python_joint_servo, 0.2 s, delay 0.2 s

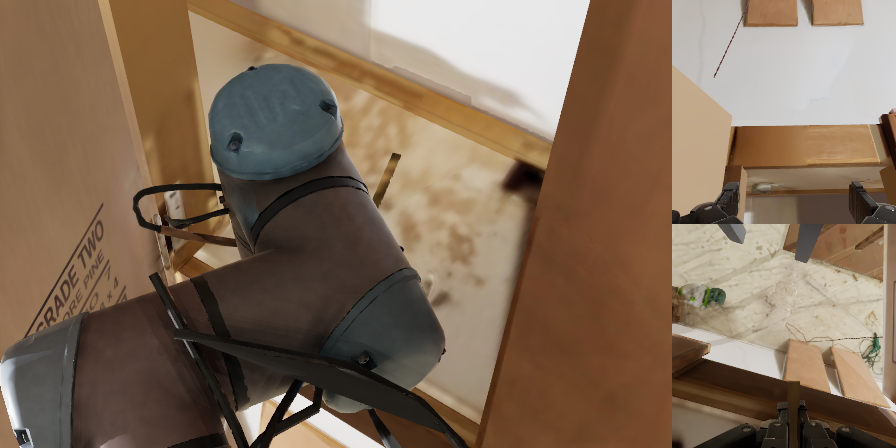R joints -31 -112 -48 -105 85 44, 473 252 105, 13 3 -99, -27 96 0, 9. L joints 154 -107 116 -135 -139 48, 254 599 101, 85 3 -52, -1 100 3, 88. Camera 149 1 764, 52 37 -77, 57 -82 0
right.servo_j([-0.548, -1.952, -0.840, -1.827, 1.483, 0.764])
right.gripper.move(0.009)
left.servo_j([2.696, -1.866, 2.017, -2.362, -2.426, 0.839])
left.gripper.move(0.088)

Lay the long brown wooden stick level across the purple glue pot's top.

right.servo_j([-0.551, -1.946, -0.851, -1.822, 1.483, 0.762])
right.gripper.move(0.000)
